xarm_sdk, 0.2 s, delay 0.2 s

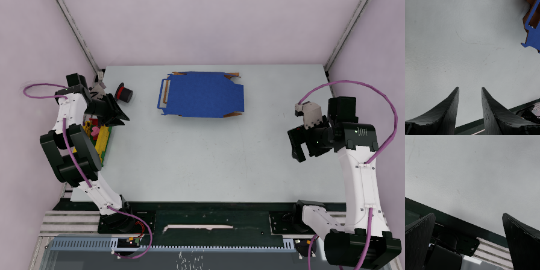R 197 -300 205, 45 21 -87, 42 -91 0, 82. L 366 343 132, 40 -40 -82, 30 -79 53, 27. Camera -163 11 941, 49 3 -87, 0 -100 -3
right.set_servo_cartesian([197.1, -299.7, 204.7, -179.7, -29.6, 24.5])
right.set_gripper_position(845)
left.set_servo_cartesian([365.6, 342.6, 132.2, 147.1, -11.3, 27.7])
left.set_gripper_position(279)

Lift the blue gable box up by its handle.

right.set_servo_cartesian([197.1, -299.7, 204.7, -179.7, -29.7, 24.5])
right.set_gripper_position(850)
left.set_servo_cartesian([385.6, 289.5, 138.3, 125.2, -12.0, 43.0])
left.set_gripper_position(292)
